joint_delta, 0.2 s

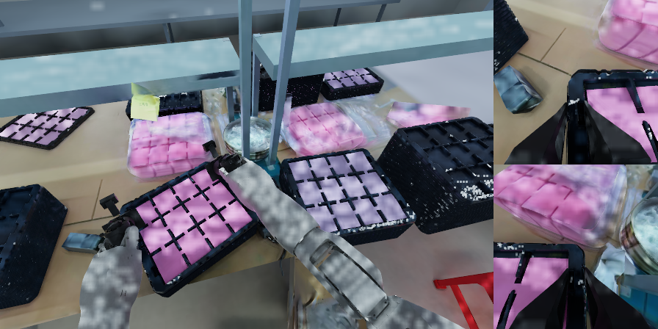R joints -36 5 42 54 -19 -39 2, 733 197 114, 56 45 -70, 62 -79 -1, 26. L joints -11 15 12 -104 45 42 -42, 508 477 103, 57 43 -70, 61 -79 1, 27. Torso joints -214. Base. Head 0 50. Camera 159 60 809, 65 0 -76, 0 -100 0

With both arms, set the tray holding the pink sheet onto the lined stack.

R501501498505500492492474 L500500503496501504499473 B500500500
